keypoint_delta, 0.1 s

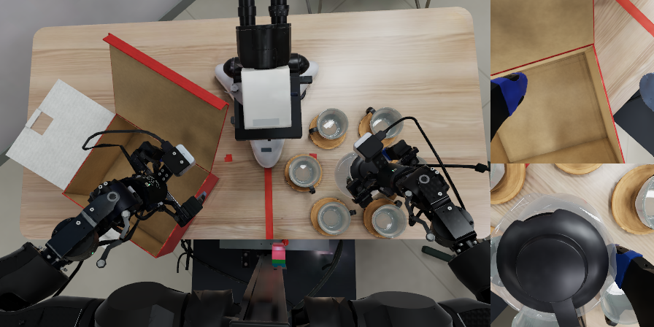R 212 823 104, -23 93 29, 77 -1 64, 83. L -175 729 80, 37 88 31, 65 -1 -76, 100. Camera 926, -7 99 14, 100 7 0

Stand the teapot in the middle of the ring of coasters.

R499506500487500490514501510 L500500500503500497497500504
